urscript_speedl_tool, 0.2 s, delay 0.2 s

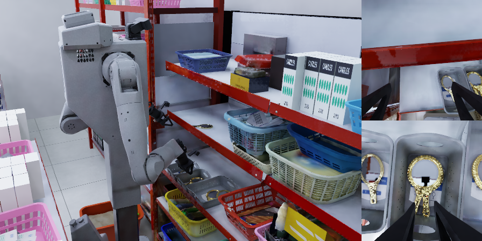R 49 957 1740, 34 90 27, 56 4 -83, 28. L -77 741 1999, 72 62 30, 37 1 -93, 89. Camera 1050, 0 34 94, 100 0 0

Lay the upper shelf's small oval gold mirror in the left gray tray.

speedl(in_tool([-0.004, 0.000, 0.000, 0.00, 0.00, 0.00]), a=5) # right
rq_move(174) # right
speedl(in_tool([0.000, 0.000, 0.000, 0.00, 0.00, 0.00]), a=5) # left
rq_move(2) # left
